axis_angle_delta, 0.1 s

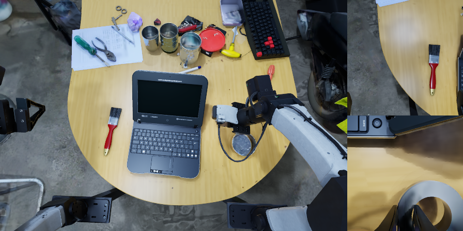R 318 -194 63, 1 40 -92, 100 -2 1, 17. L 273 350 322, 48 -1 -88, -3 -100 -1, 98. Camera 156 -11 723, 27 1 -96, 4 -100 0

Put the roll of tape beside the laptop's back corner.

right position: 1.1 1.3 0.4; rotation: 0.31 -0.12 0.94 4.8; gripper: 1.0
left position: 0.0 0.0 0.0
